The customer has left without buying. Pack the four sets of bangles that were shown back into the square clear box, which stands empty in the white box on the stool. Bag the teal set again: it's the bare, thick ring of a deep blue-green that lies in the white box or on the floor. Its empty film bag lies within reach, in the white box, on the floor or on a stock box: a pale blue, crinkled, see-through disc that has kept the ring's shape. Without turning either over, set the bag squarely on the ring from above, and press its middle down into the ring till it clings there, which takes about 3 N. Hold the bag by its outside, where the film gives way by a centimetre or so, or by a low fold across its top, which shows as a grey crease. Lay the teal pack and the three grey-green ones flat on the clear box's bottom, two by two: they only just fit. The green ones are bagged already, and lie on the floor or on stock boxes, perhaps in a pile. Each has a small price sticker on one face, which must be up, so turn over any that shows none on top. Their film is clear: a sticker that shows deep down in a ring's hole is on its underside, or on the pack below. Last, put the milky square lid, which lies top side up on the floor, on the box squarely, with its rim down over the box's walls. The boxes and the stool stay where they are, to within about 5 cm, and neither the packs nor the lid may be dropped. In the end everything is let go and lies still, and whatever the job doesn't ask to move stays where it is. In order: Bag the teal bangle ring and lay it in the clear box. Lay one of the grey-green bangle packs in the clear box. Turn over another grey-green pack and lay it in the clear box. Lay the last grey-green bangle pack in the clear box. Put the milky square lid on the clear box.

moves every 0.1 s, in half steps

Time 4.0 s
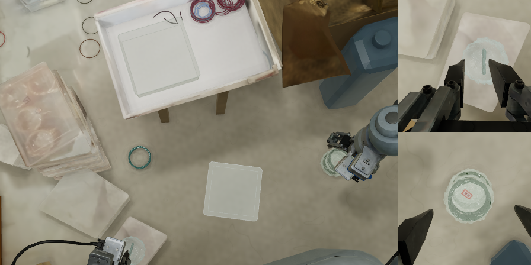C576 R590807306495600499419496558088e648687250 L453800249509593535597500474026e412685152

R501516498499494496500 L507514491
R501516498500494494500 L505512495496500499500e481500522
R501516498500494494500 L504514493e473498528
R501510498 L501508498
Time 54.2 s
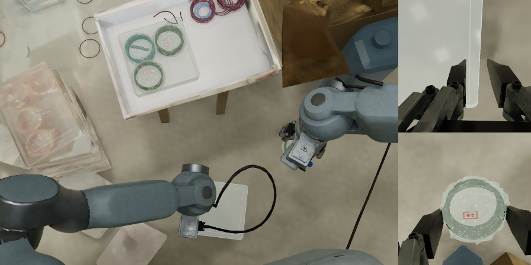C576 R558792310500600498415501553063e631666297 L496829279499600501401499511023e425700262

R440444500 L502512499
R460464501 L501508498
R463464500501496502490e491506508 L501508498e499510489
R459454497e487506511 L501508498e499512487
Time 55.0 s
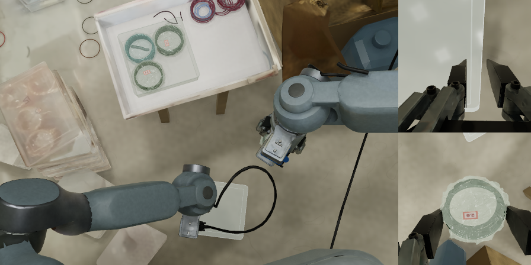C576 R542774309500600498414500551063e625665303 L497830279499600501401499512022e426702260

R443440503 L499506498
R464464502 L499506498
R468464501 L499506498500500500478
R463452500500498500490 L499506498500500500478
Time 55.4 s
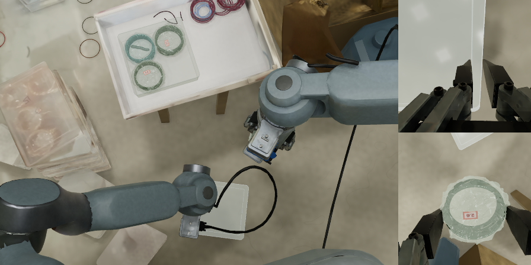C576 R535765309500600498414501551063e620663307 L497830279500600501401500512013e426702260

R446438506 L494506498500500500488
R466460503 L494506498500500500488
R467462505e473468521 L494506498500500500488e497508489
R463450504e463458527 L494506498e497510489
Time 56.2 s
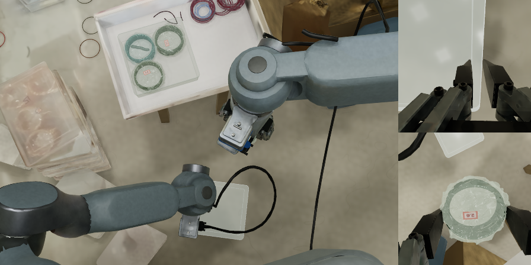C576 R521746310499600498413500548063e609653315 L497830279500600501401500512013e425703259

R450440521e452432524 L495492496
R473462521 L499492498
R475468522501498498490 L502484501
R467460522e459450511 L502476501
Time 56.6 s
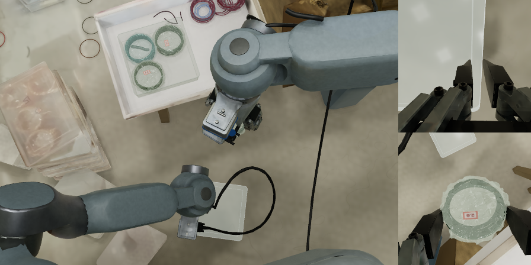C576 R514737313499600498412500547063e602644318 L496828278500600501401500512013e424702259

R451446534e453436512 L502472501
R473466530 L504482501
R472474532 L504492501
R463470535e459456505
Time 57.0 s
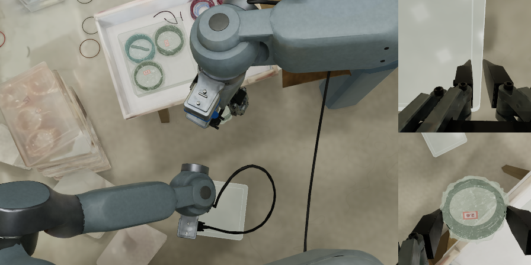C576 R507730319499600498412500547063e595636320 L496825279500600501401500512013e423701259

R468476532e465448500
R473484542504500501490
R468490547
R457492554e446476506
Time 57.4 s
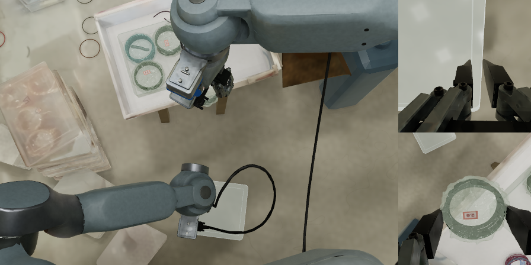C576 R500727327498600498411499546063e588630320 L496825278500600501401500512013e423701259

R456498558500500500490e443474504
R478502542
R481508536
R478512533
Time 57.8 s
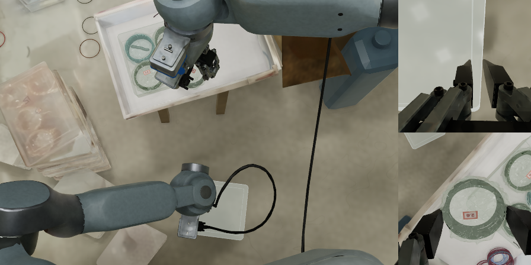C576 R494727335498600499411499546063e580627321 L497825278500600501401500512013e423701259

R478514533e462490502 Le498506491
R488510520e472480496 Le498506491
R492508521
R490508520
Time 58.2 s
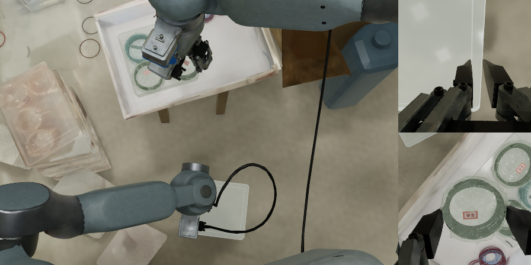C576 R491728339498600499411499546063e575626321 L497825279500600500401500511013e423701258

R489510518
R490512514
R492512512e480492498
R492510512e480490498
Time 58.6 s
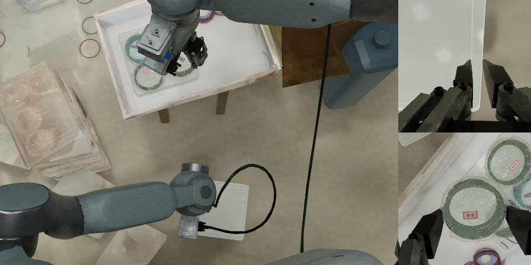C576 R490730341498600498411499546063e573626321 L497825278500600500401500512013e423701258

R494506515
R492506514
R494506507
R499506502
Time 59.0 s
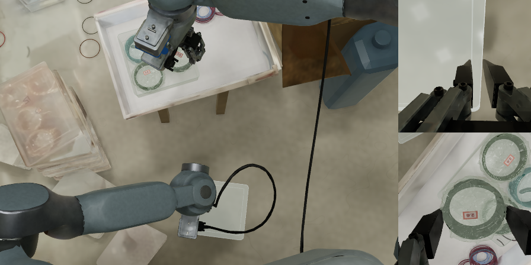C576 R489731344499600499411499546063e570626321 L497825278500600501401500512013e423701258

hold
hold
hold
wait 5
R498526499
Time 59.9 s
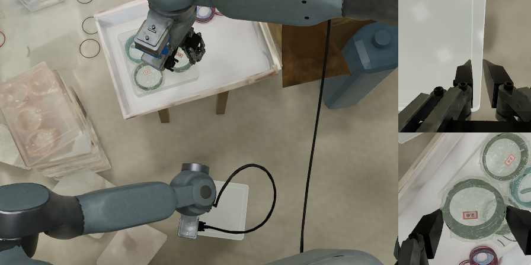C576 R488732344498600499411499546063e570626321 L497825278500600501401500512013e423701258

R496552499
R501556496
R502544499
R501532502
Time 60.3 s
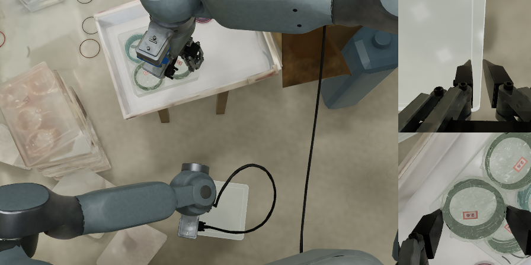C576 R488741343498600498411499546063e568631322 L497825278500600501401500512013e423701258

R501530502
R499528502
R499528502
R499522502e501524504
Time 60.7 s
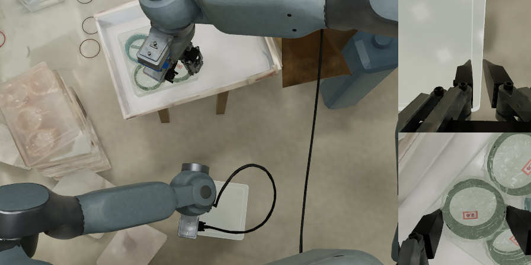C576 R488747344499600499411500546063e567634323 L497825278500600501401500512013e423701258

R502514501e503522503
R499504498500500500514
R501504498500500500506
hold
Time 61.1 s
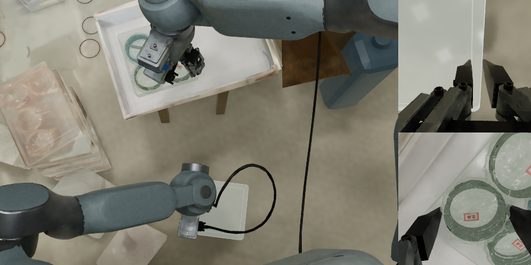C576 R488748344499600499411500546070e567636323 L497825278500600501401500512013e423701258

hold
hold
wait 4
R502482501
R502464501
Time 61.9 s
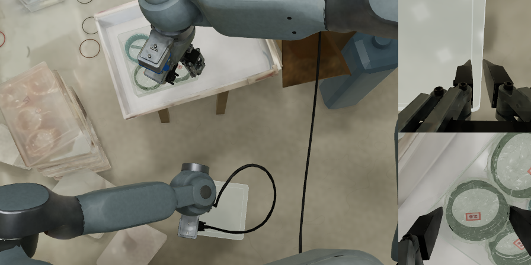C576 R488748343499600499411500546069e568636323 L497825278500600501401500512013e423701258

R499438504
R497424503
R497412503
R497406503
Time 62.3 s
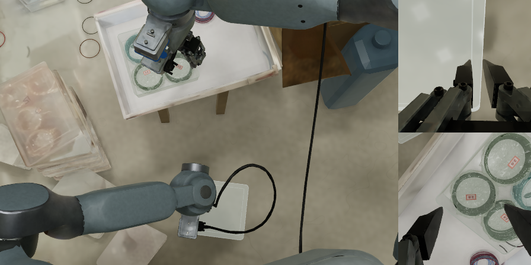C576 R488732343499600498411500546069e570629322 L497825278500600501401500512013e423701258

R497440503
R497478503
hold
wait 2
L492472506500498500490
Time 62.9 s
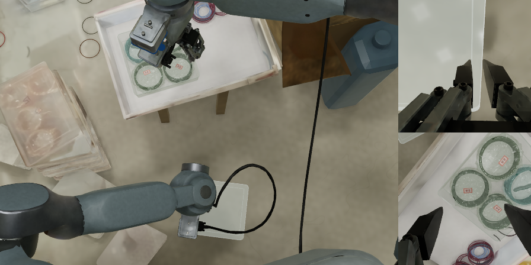C576 R488727344499600499411499546069e571625321 L496824278500600500401500511013e422701258

L484444512500494500490
L484428520500494500490
L496452513
Re491480493 L497450512501496498490
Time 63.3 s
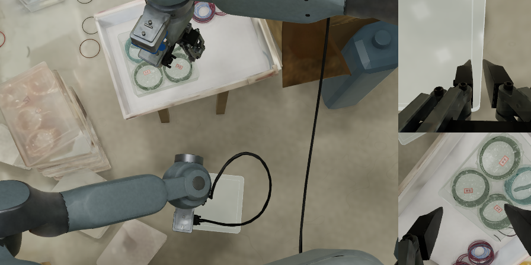C576 R488727344499600498411499546069e571625321 L493814281499600501400499508013e417695258

Re491478493 L490438506499494498490
R499496504 L487426517501494498490
L497450512e481484493
L498450508501496498490e484486491
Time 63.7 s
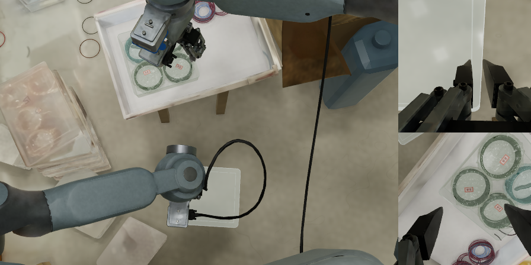C576 R488727344499600499411500546069e570623320 L490802283499600500400499505013e412690257

L495440505501494498490
L493426510501494498490
L498450508
Re493484494 L498450508500496500490
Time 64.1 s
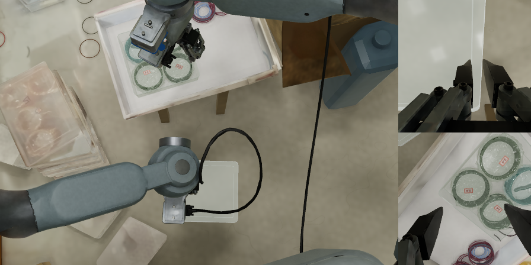C576 R488727343499600499411499546069e570623320 L488791285499600500400499501013e408685256

Re493484494 L493438504500494500490
R503500503 L494424513
L496450507501498498490e489454516
L498450506501496498490e491448518
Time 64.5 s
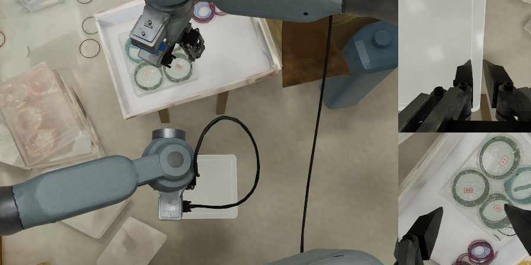C576 R488727344499600499411499546069e569621320 L487780286500600501400500499013e405679257

L493438504500494500490
L491424508500494500490
L498450508
R516486501500500500532 L498450508e496444515
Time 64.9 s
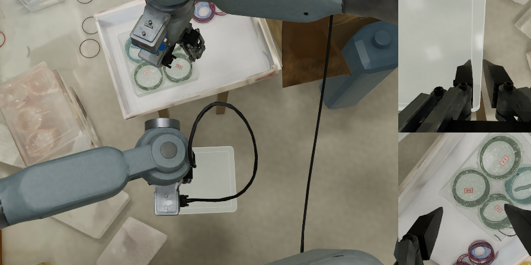C576 R488727344499600499411500546069e569621320 L485769288500600501400500495013e403671258

R530474502500500500532 L496438501500496500490e494430515
R540468505500500500523 L492424512502494501490
R527480501500500500507 L494452507
R525480499e520474489 L495450509502496501490e496442505
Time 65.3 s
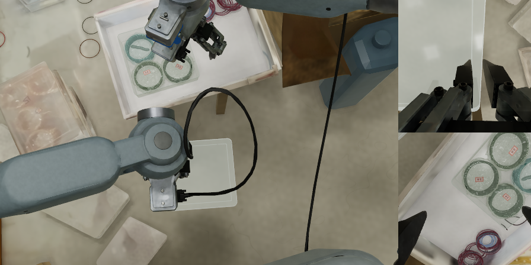C576 R494722344499600499411499546101e576617318 L484756288499600500400499491013e401659259

R534476499e525468486 L494438507500494500490e496426505
R542468506 L493424517
R526480503 L495452509500498500490
R523482498 L494452513500496500490e501440498
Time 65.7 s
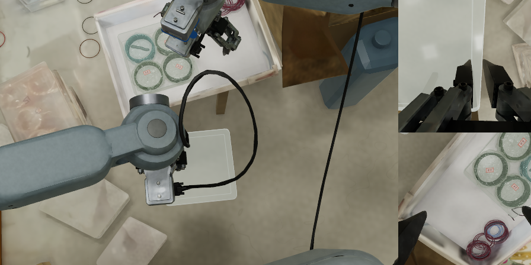C576 R500717344499600499411499546101e581612316 L483745290499600500401499488013e400648259

R532478499 L490442514500494500490e501426496
R537474502e526468480 L486428527504494501490
R525484501e511468482 L491454516
R525488501 L490458528501496498490e506444493
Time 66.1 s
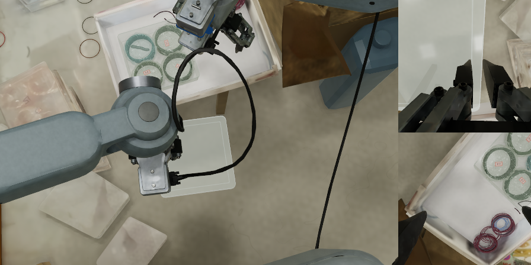C576 R505713344499600499411499546101e584608313 L481734293499600501401499486013e400639258

R527488499 L486450534498494499490e509432492
R531486501 L477440552501492502490
R519492499 L487464532
R528496497e515480485 L487476538502494499490e511458497
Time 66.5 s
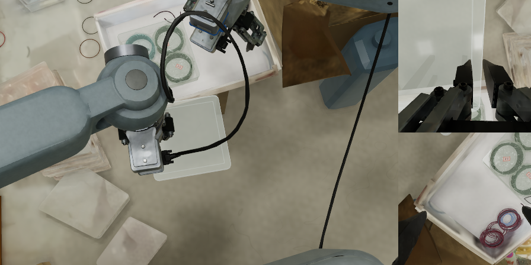C576 R510711344499600499411499546101e589607311 L478726300499600501402499482013e401629257

R540496497e524478480 L482476547e516452501
R552496498 L473476567500492500490
R551500496 L475486568500492500490
R549502495 L475498568500492500490
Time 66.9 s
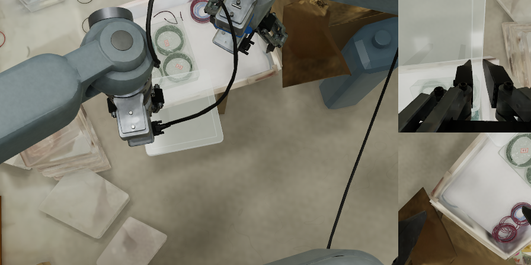C576 R520711343499600499411500546101e596604307 L473722313500600501402500479013e404623258

R549504495 L475504566498492499490e523484521
R549506495 L477510566498492499490e526484524
R549506495e535492479 L475510568499492502490
R547506495e533492478 L477514566500492500490
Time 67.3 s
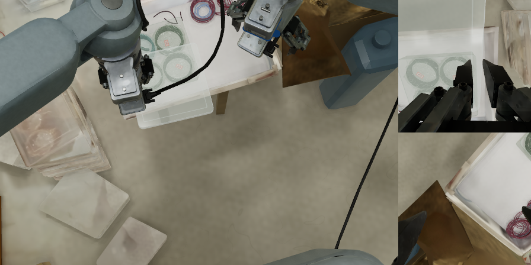C576 R530712342499600499411499546101e604604304 L468723326499600500403499475013e409622263

R550506493 L477520566500492500490
R530504496 L484512541
R526504497 L488512536
R530502498 L489512538501496498490e518498518
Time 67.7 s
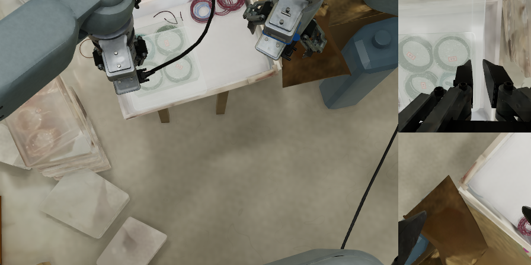C576 R535713342499600499411500546101e609604302 L465726334499600500404499473013e411624267

R532504497 L487514540501494498490e520498518
R518502497e505488489 L489508524
R515502498e501486490 L495506519
R517500499 L496508520
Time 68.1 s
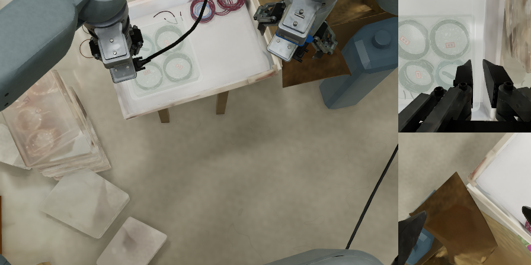C576 R540713341499600499411499546101e612603299 L463728340500600501404500470013e414624269

R515500498 L495508519
R513500499 L495506517
R513500499 L496506515
R513502498 L496506515
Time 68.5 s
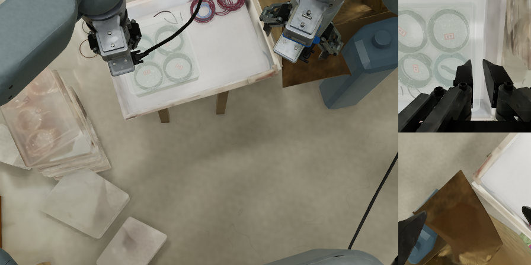C576 R543713341499600499411499546101e613603298 L462729343500600500405500470013e415626271

R513502499 L496506515
R511502499e500490492 L496506513
R506500500e498488493 L500504508
L501502504
